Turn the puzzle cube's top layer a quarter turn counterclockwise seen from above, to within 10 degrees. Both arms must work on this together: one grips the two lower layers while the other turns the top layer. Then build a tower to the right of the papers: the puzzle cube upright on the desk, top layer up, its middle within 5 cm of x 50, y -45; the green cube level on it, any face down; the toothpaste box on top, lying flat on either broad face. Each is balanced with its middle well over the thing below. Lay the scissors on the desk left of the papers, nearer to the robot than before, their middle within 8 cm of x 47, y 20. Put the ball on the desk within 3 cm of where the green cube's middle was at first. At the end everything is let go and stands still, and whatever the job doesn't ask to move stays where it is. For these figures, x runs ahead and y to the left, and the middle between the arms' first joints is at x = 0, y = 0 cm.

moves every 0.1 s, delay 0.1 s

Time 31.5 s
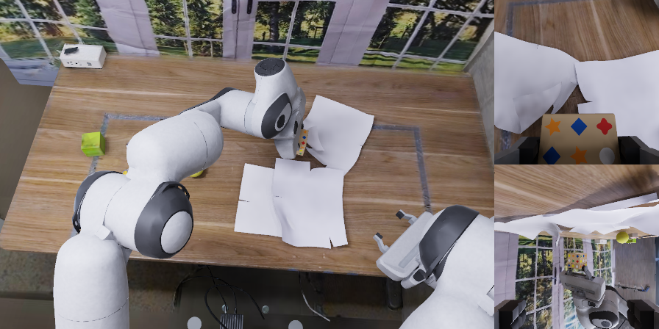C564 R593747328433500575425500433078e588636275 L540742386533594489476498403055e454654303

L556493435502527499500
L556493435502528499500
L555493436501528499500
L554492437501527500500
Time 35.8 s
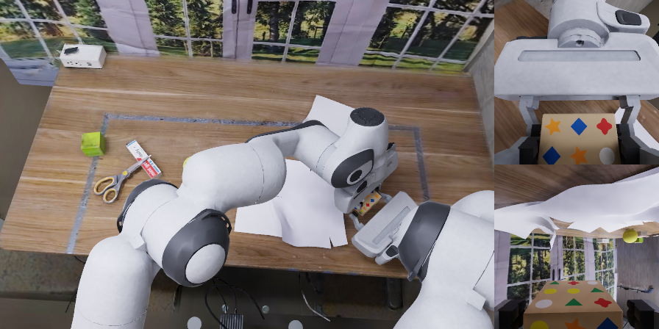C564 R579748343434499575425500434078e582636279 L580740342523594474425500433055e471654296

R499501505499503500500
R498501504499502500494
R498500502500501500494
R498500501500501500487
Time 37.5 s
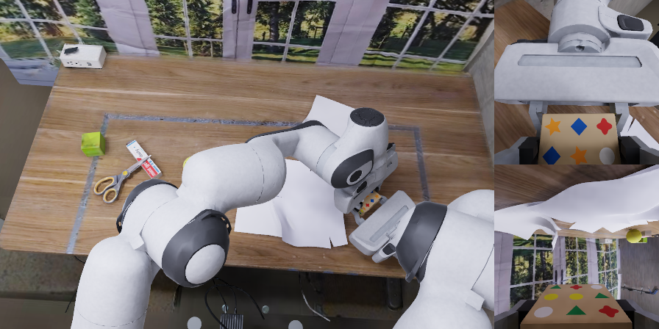C564 R578749344436500576424499436055e581636279 L580740342523594474425500433055e471654296

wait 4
L500500500500496500500
L500500501500491500500
L500500501500482500500
L499500501500476500500
L498500501500469500500
L497500502500465500500
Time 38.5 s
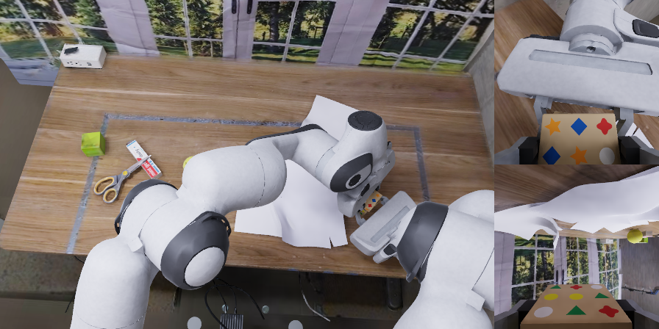C564 R579749344436500577423499436055e581636279 L580740342526594478437500423055e471652295

L497500502500461500500
L497500502500458500500
L497500502500456500500
L496500502500454500500
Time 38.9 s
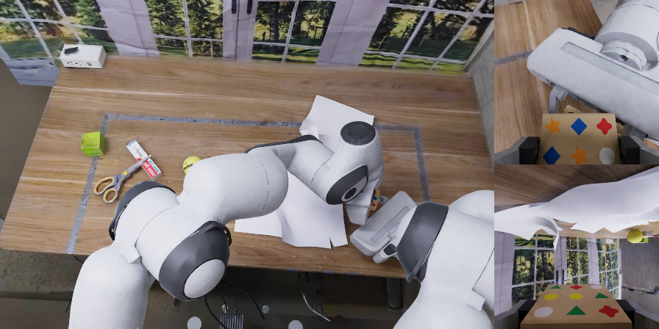C564 R579749344436500577423499436055e581636279 L581740342533594490470500404055e471647290

L496500502500454500500
L496500502499455500500
L496500502499458500500
L497500502500459500500
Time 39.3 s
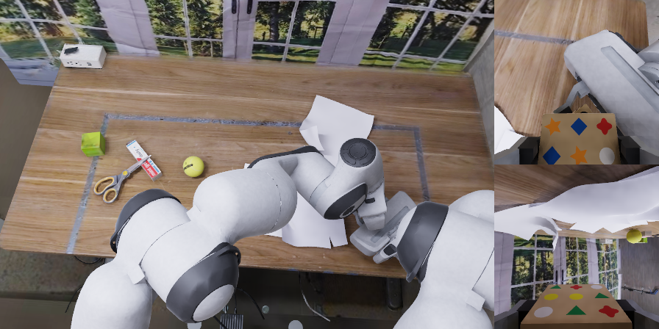C564 R579749344436500577423499436055e581636279 L581740343534594505516500401055e475643283

L497500502500463500500
L497501502500467500500
L498501501501474501500
L498501501501479501500
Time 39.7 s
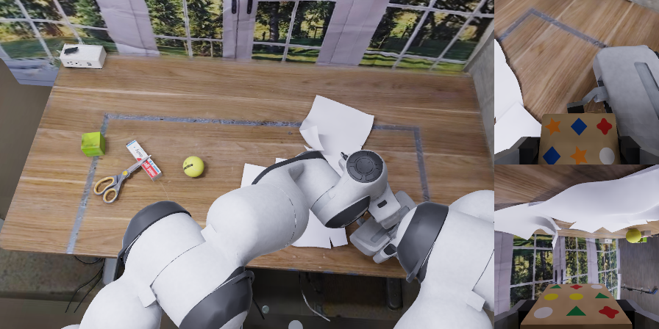C564 R579748344435500576424499435055e581636279 L580740344530594516552498414055e479641277

L498502500501487501500
L498502500501493501500
L498502500501497501500
L498502500
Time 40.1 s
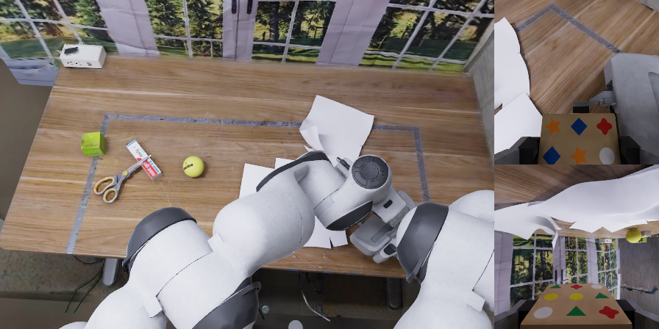C564 R579748344435500576424499435055e581636279 L580740344527594520563498422055e481641274

L499502500
L499502499
L499502499
L499502499
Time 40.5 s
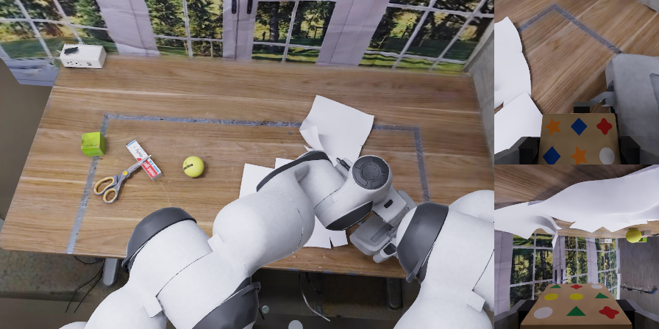C564 R578748344435500576424499435055e581636279 L580739344527594521564498424055e481641274

R500502500 L499503499
R500502500 L499503499
R501502500 L499503500
L499502500
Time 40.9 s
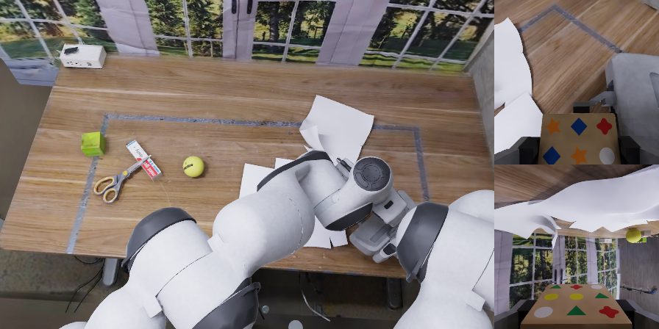C564 R578748344435499576424499435055e581636279 L580740344526594521564500423055e481641274

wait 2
R501500500 L500500500
R500500500 L500498499
L500498499
L500498499
R500500500500500500525 L500498499
R500500500500500500525 L500498499
R500499500500500500518 L500498499
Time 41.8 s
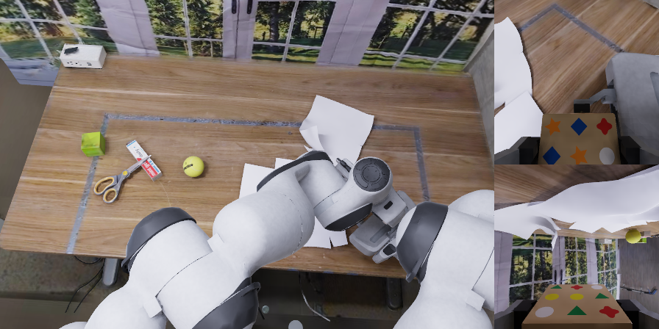C564 R578749344435500576424499435069e581636279 L579740344526594521564500423055e481641274

R498498501 L502499499
R497497502 L503500498
R497496502 L503501498
R497496502 L503501498
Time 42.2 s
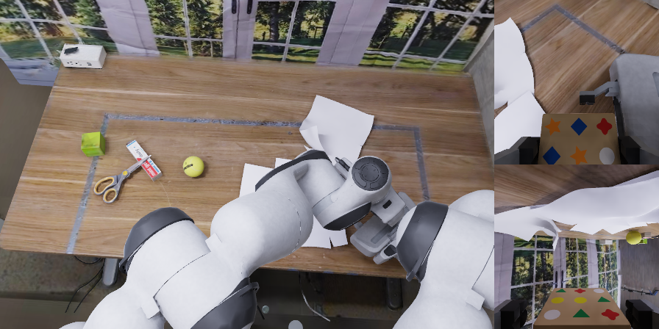C564 R579749344436500577423499436076e581636279 L579739344526594522564500423055e480640274

R497497502 L503501498
R503497493 L503501499
R509497485 L502501500
R521497469
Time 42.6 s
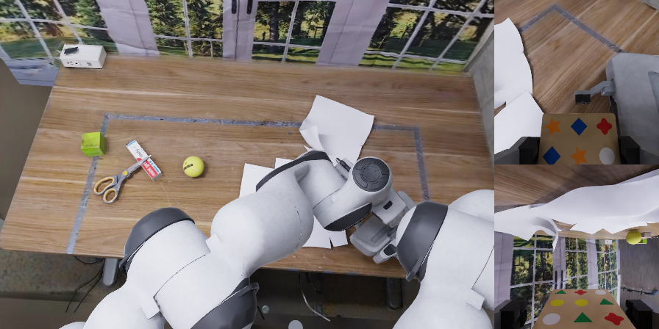C564 R579749344435500576424499435076e582636279 L579739343526594521564500423055e480640274

R531497455
R543496441501502501500
R549495433501504502500
R553494431502508502500 L511502503
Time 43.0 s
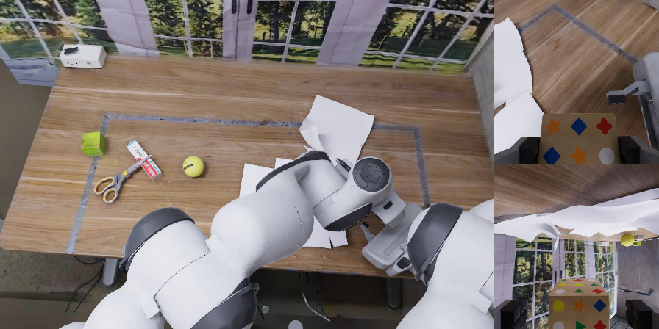C564 R587749333435502576424500435076e586636277 L579739343526594521564500423055e480640274

R554493432502511502500 L521502505
R554492435502516501500 L540504508
R554492438501520501500 L556507511
R549492445501521501500 L571513515
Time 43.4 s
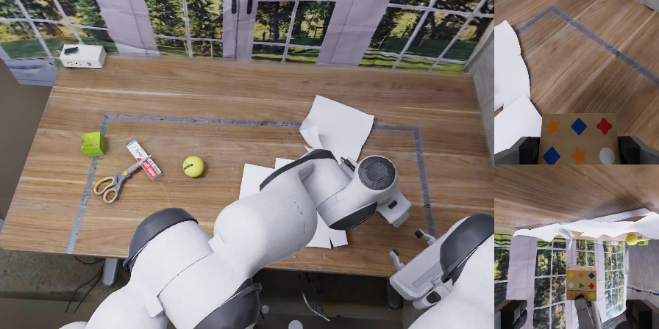C564 R605748314445501583417500445076e595635270 L583738343526594521563500422055e483643274

R543490451501520502500 L579519518
R531490462502516501500 L574531520
R522490470502512501500 L567541520
R510491482502507501500 L550549519502498499500
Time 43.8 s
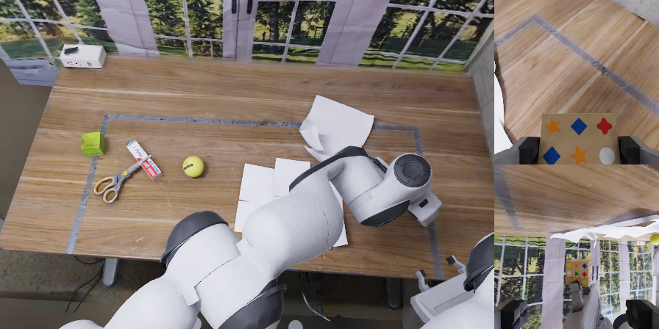C564 R619747300463502593407500463076e600635264 L602742345526595519563499422055e492656277

R502492490502504501500 L537553517503498499500
R497493495 L524546514503498499500
R495493496 L516537511503498499500
R496493496 L511525509503498499500
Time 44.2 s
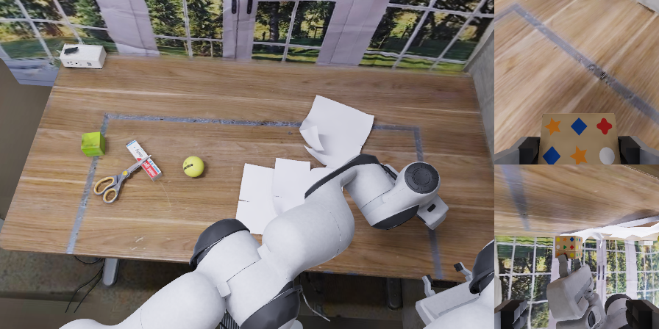C564 R622747298467502594406500467076e601634262 L611756347526595518563498422055e500673280

R496493496 L509516508503498499500
R496493496 L507508507504499499500
R498494496 L506503506504499499500
R499496497 L506501505503499499500
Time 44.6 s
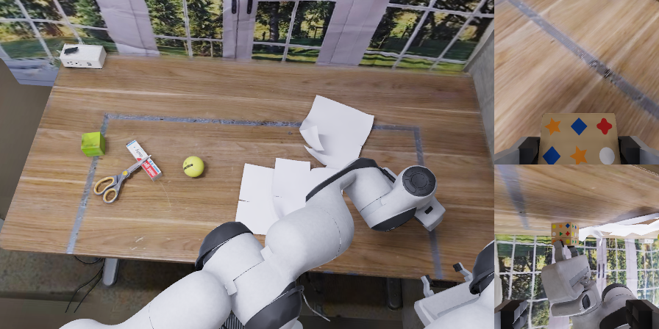C564 R621746297468501595405499468076e601634262 L612762348526595518563498422055e502679280

R500497498 L505501505503499499500
L505502505503499499500
L504502505503499500500
L504503504503499500500
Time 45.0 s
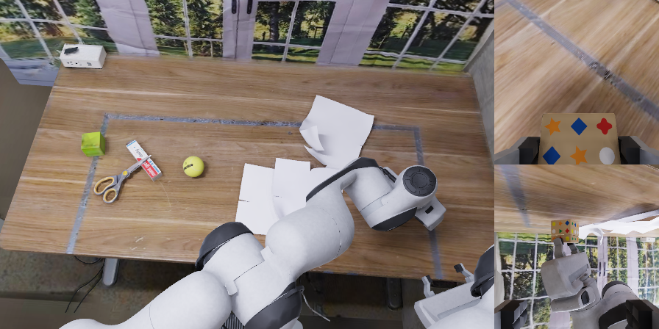C564 R621745297469500595405500469076e601633261 L612761348526595519563498422055e502679280

R500502500 L504503503
R501502500 L503502501
R501502500
R501502500
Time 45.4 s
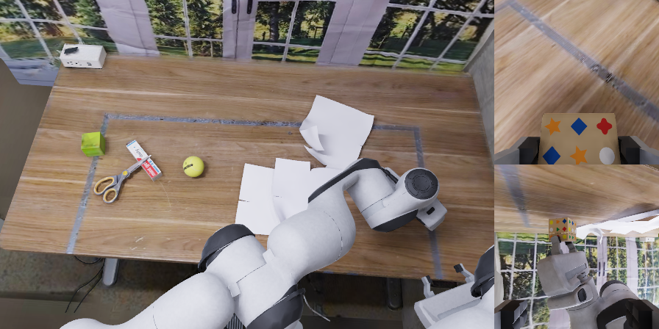C564 R620745297468500595405499468076e601633260 L614762348526594521564500423055e502681280

R501502500 L499498501
R501502500 L499498501
R501502500
R501502500
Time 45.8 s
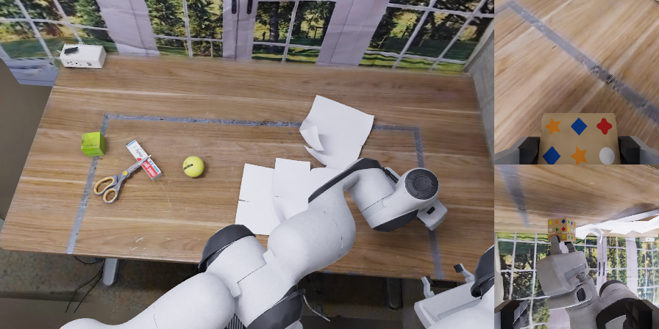C564 R621745297468500595405500468076e601633260 L614762349526594522564500423055e503682280

R501502500
R501502500
R501502501
R501502501
R500502500
R500502500
R500502500
R500502500
L498507500
L498514500
L498517500
L499519500
L500518501
L500515501
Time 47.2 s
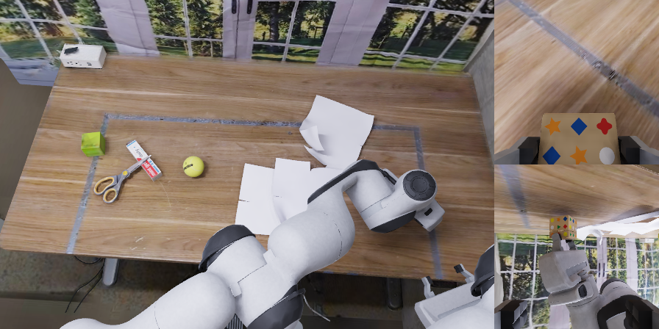C564 R621745297468500595405499468076e601633261 L613765349525594521564500423055e503683280

L501510502
L501506502
L502503502
L502502502
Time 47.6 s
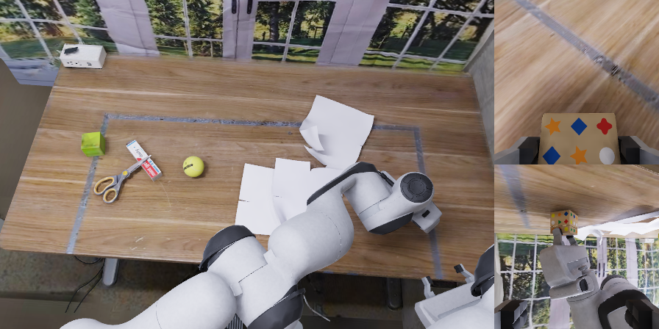C564 R621745297468500595405499468076e601633261 L613768348525594521564500423055e503684280

L502503502
L502503502
L502503502500500499524
L502502502500500499524
L502502502500500499518
L501502501
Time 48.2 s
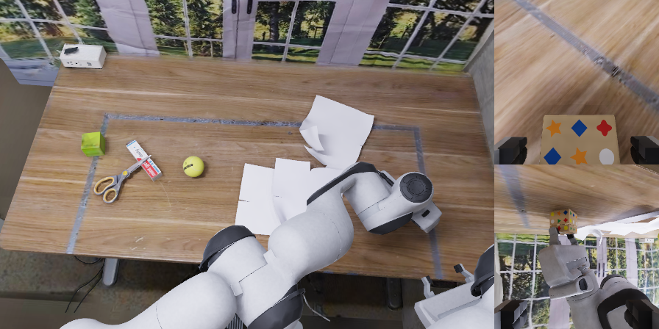C564 R621745297468500595405499468076e601633261 L613768349526594522564500423078e503685280

hold
hold
hold
hold
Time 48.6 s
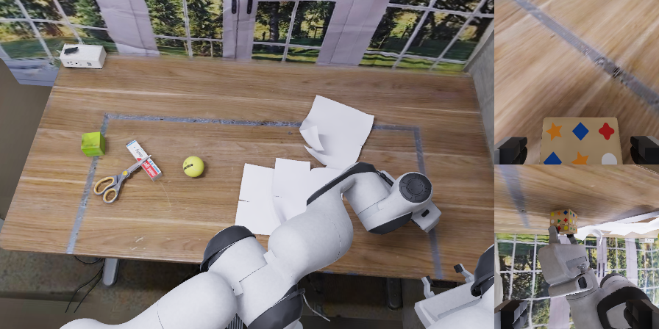C564 R621745297468500595405499468076e601633261 L613769349526594522564500423078e503686281

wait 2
L500488499
L500476499
L497455499
L493436499
L479430498499498502500
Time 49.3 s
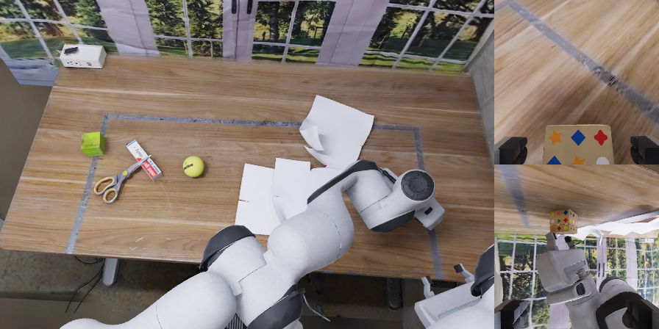C564 R621745297468500595405499468076e601633261 L615763350529593523564499423078e502683280

L464431497498496504500
L442447496497494504500
L424462496496491505500
L406480497496489504500
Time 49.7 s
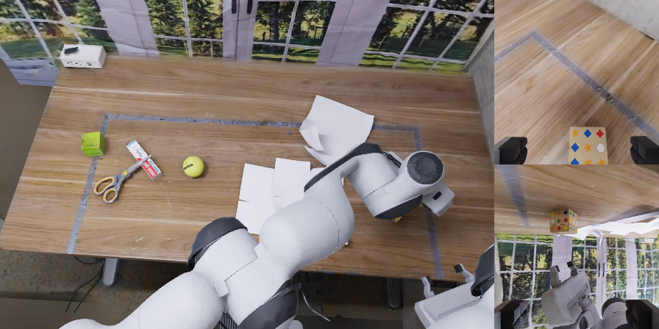C564 R621745297468500595405499468076e601633261 L610744353529593525566499425078e498669280

L395492497497487503500
L388499496498486503500
L386500494497485502500
L388499492497485502500
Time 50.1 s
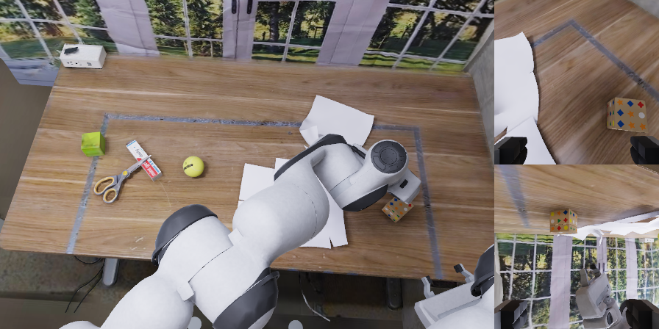C564 R621745297468500595405499468076e601633261 L586741359524593527574500433078e487651279

L390497491497485501500
L391496492498485501500
L392496492498485500500
L393496492498485500500
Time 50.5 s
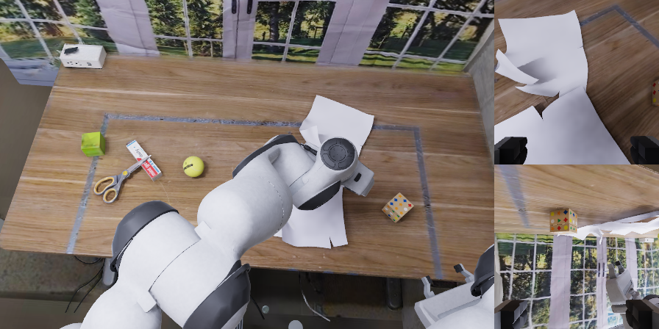C564 R621745297468500595405499468076e601633261 L557742363519594530582501443078e476639277

L395497492498485499500
L396497492498485499500
L398497492498485499500
L398497493497485499500
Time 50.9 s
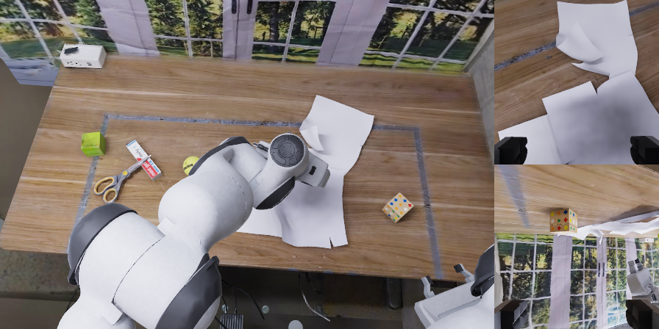C564 R621745297468500595405499468076e601633261 L529743367515593532589501455078e465632275

L400497493497486499500
L400497493498486499500
L401497493499487499500
L402497493499487499500
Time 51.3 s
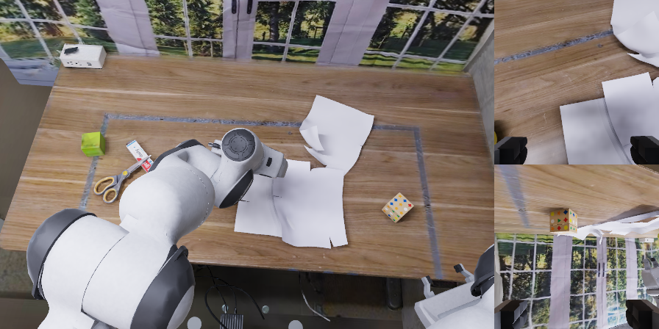C564 R621745297468500595405499468076e601633261 L501743371510594533595501468078e456627273

L403498492498487499500
L404498493498487499500
L405498493499488499500
L406498494499488498500
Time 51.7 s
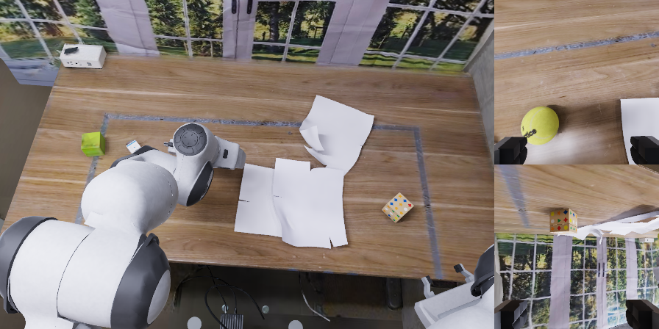C564 R621745297468500595405499468076e601633261 L473743375505594534598501482078e448625273

L407498493499488498500
L408499493499487499500
L411499494499487499500
L413499495499487498500
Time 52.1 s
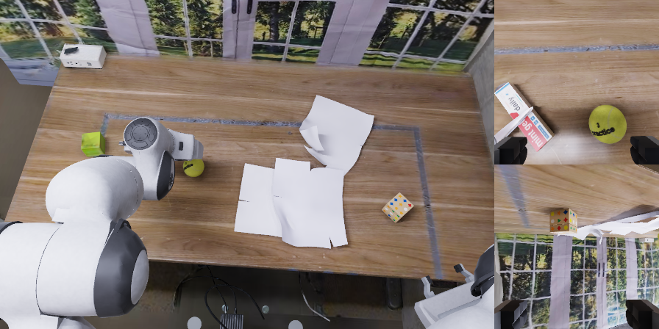C564 R621745297468500595405499468076e601633261 L444744378501594534600501495078e441625274

L413500497499488498500
L413502501499488498500
L414507504499488498500
L416516508498488498500
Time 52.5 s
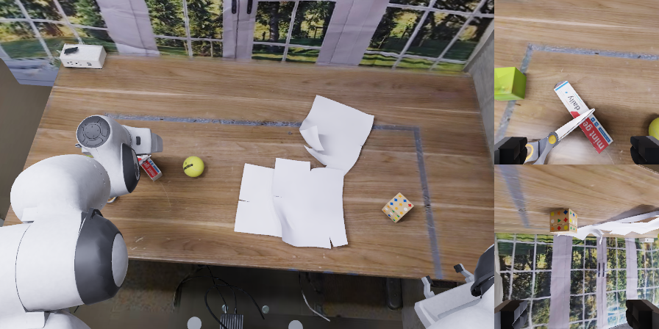C564 R621745297468500595405499468076e601633261 L416742380496593536600501508078e433626276

L418525512498488498500
L430536516497490498500
L442544519498492498500
L462545518498495498500
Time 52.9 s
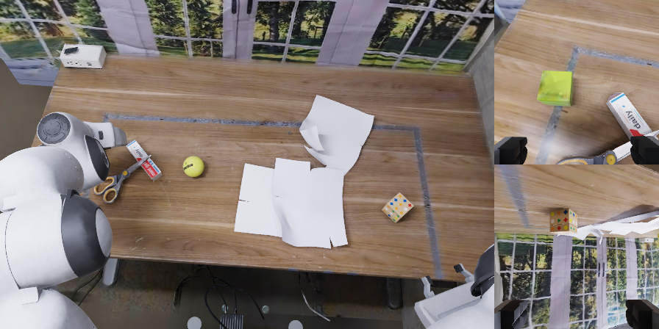C564 R621745297468500595405499468076e601633261 L391746383492593535598501520078e426631282

L477543516498497497500
L489534512
L494525508
L497514504
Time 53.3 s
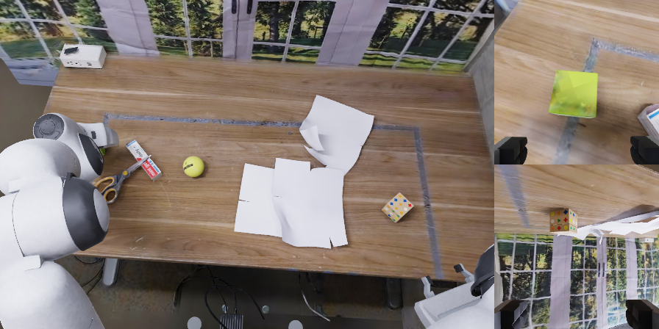C564 R621745297468500595405499468076e601633261 L384758389492594532597501523078e421639292

L497506500
L498502497
L498500496
L498501495
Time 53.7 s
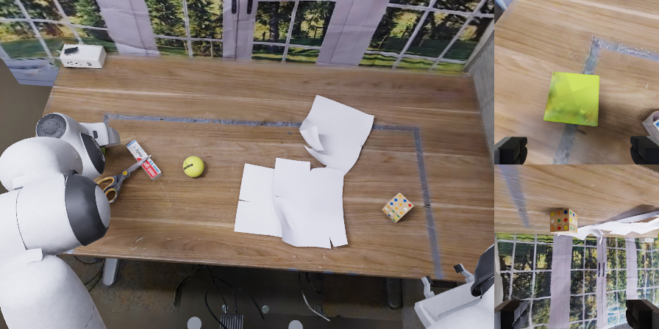C564 R621745297468500595405499468076e601633261 L383761390492594532597500524078e420642294

L498501494
L499501494
L500501495
L501501496
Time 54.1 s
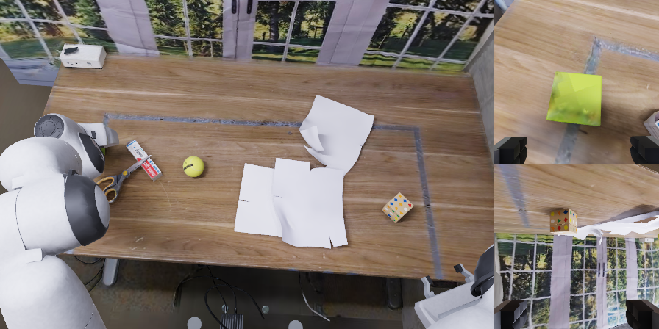C564 R621745297468500595405499468076e601633261 L383761390492594533597500524078e420642294

L502501496
L502500497
L501499498
L500498499
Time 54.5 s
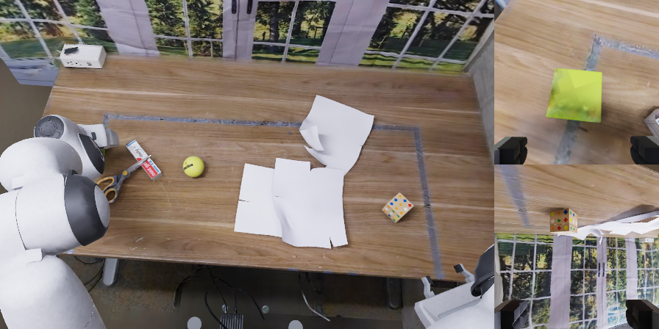C564 R621745297468500595405499468076e601633261 L383761389493594532597499524078e420642294

L500498499
L500498499
L500498499
L500498499
L500498499
L500498499
L500498499
L500498499
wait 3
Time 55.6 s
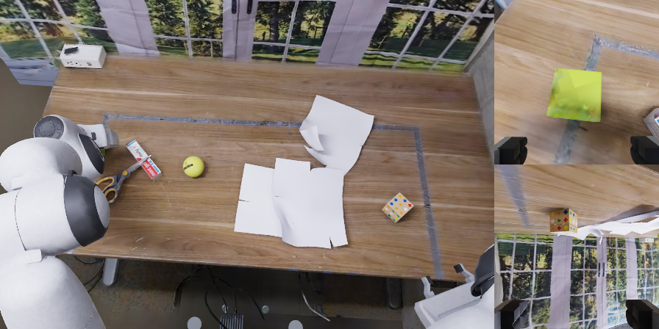C564 R621745297468500595405499468076e601633261 L383761389493594533597499524078e420641294

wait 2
L496505507500505500500
L491510514500511500500
L490515520500511500500
L489520525500508500500
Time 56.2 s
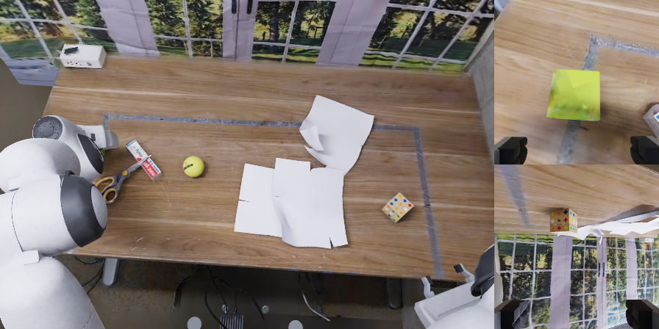C564 R621745297468500595405499468076e601633261 L382761389494594533598500518078e419642294

L490525529500504499500
L494528530
L496528529
L496526527
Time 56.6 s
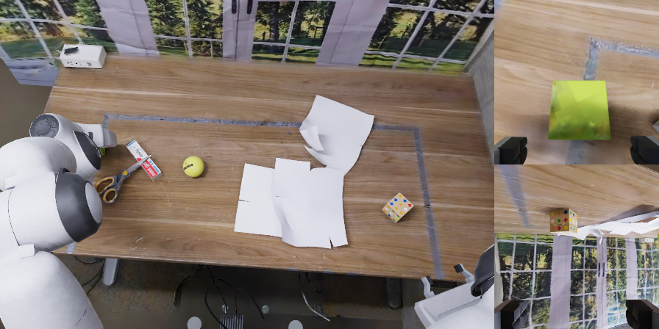C564 R621745297468500595405499468076e601633261 L380764394495594534599500514078e416645296

L496522523
L496519520
L497517517
L498515515
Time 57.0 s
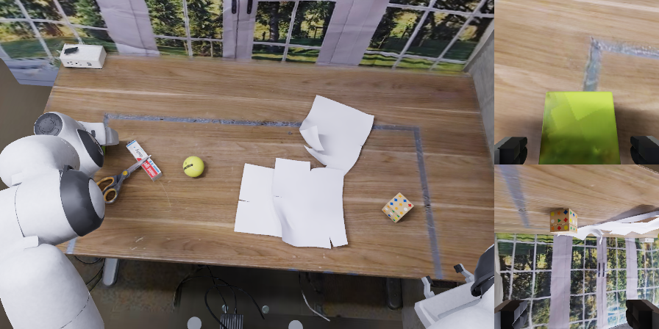C564 R621745297468500595405499468076e601633261 L380768398496594534599500513078e415650299

L499513513
L499511511
L499510510
L500509510
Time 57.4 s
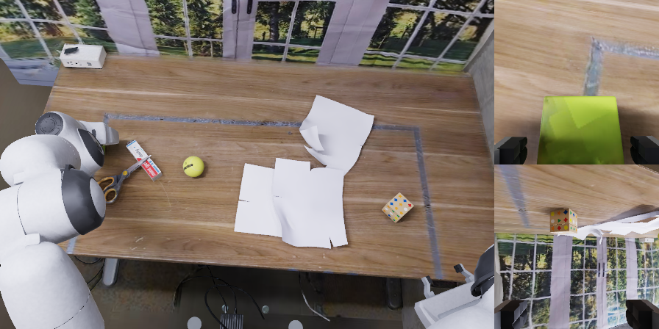C564 R621745297468500595405499468076e601633261 L380770399496594534599499513078e415652301

L499508509499501500495
L499507507499500501495
L500504504499500501490
L500502501500500501490
